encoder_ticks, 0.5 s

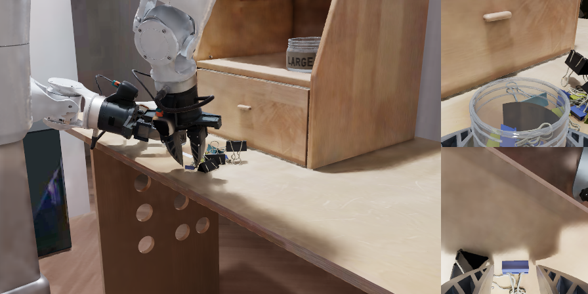R joints 19 -80 -63 -117 -35 5 28, 331 -52 14, 25 12 -96, -50 87 -2, 29. L joints 112 -74 -85 -99 -4 -3 -36, 381 73 35, 69 -68 -26, -70 -71 0, 50. Camera -197 -792 323, 61 74 -29, 77 -64 -1
2267,1143,1329,722,1655,2099,2369,29,3326,1204,1083,918,2000,2011,1640,50

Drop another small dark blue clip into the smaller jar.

2284,1148,1331,704,1663,2100,2373,13,3326,1204,1083,918,2000,2011,1640,9
